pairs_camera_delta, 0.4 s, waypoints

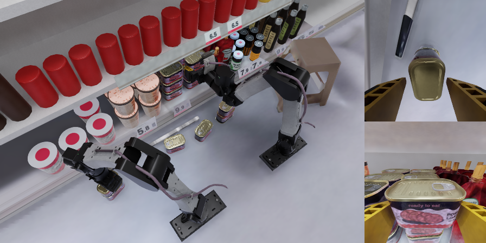R 63 -257 1070, -56 -71 43, 83 -49 27, 92. L -297 233 960, 1 52 85, 87 41 -26, 73. Camera 1060, 0 -52 -86

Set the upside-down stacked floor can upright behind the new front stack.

R: position x=-12 y=-7 z=+12 rotation rx=+0.0 ry=-1.6 rz=-0.3 grip=-23 | L: position x=+3 y=+6 z=+12 rotation rx=+0.0 ry=-0.7 rz=-1.6 grip=-13
